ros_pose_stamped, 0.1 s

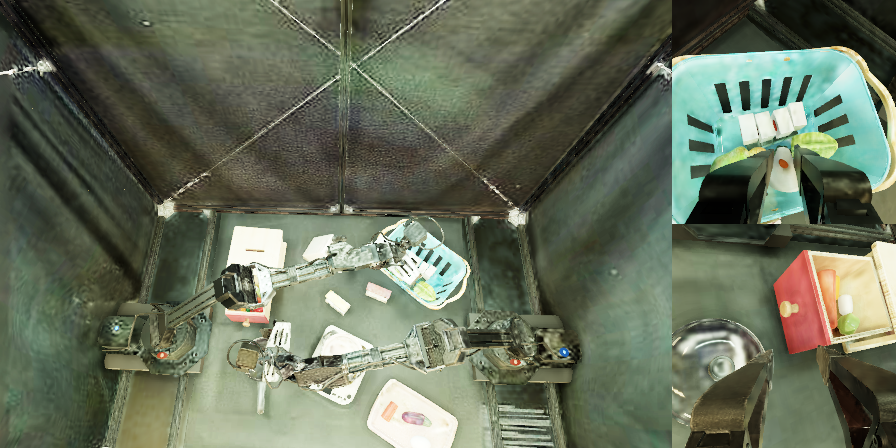R -12 204 137, 47 60 -65, 87 -20 45, 34. L 197 -195 168, 23 -56 -80, -78 -59 19, 15. Camera -210 6 1259, 43 1 -90, 3 -100 0
right_pose: {position: {x: -0.0119, y: 0.2041, z: 0.1367}, orientation: {x: -0.654, y: -0.630, z: -0.416, w: 0.057}}
right_gripper: {position: 0.0341}
left_pose: {position: {x: 0.1971, y: -0.1946, z: 0.1678}, orientation: {x: 0.862, y: -0.394, z: 0.232, w: 0.217}}
left_gripper: {position: 0.0154}

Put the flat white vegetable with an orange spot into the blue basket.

right_pose: {position: {x: -0.0141, y: 0.2040, z: 0.1362}, orientation: {x: -0.652, y: -0.631, z: -0.416, w: 0.056}}
right_gripper: {position: 0.0336}
left_pose: {position: {x: 0.1993, y: -0.2067, z: 0.1540}, orientation: {x: 0.857, y: -0.393, z: 0.245, w: 0.228}}
left_gripper: {position: 0.0000}
